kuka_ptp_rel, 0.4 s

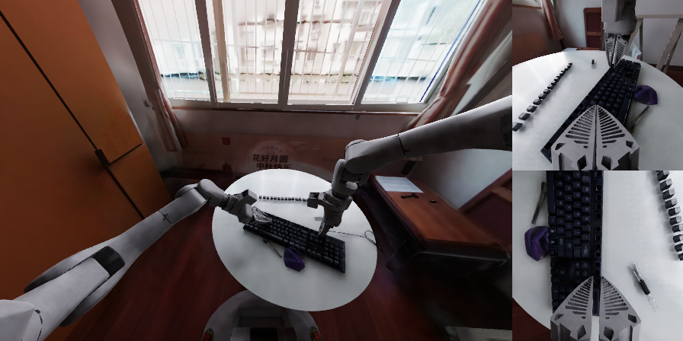R joints 66 -51 -143 -114 76 -53 14, 417 -272 36, 0 0 -100, 90 -43 0, 14. L joints 27 40 38 -100 -11 27 -59, 475 -38 45, 7 -77 -64, -100 -8 -1, 0. Base. Camera 51 26 633, 82 -1 -57, -1 -100 0

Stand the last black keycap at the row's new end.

R: PTP_REL {A1 2.64, A2 -0.61, A3 -0.05, A4 -1.26, A5 -0.01, A6 -0.92, A7 0.92}
R: GRIP(4.5)
